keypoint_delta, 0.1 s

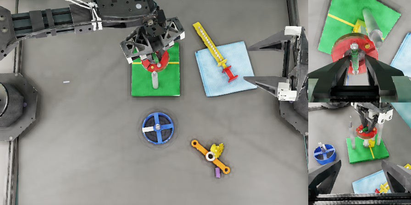R 203 578 203, -92 36 16, 17 0 98, 62. L -16 684 271, 4 100 -2, 90 -3 43, 22. Camera 805, -3 98 20, 100 3 0

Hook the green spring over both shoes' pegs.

L500498498504501500495501497
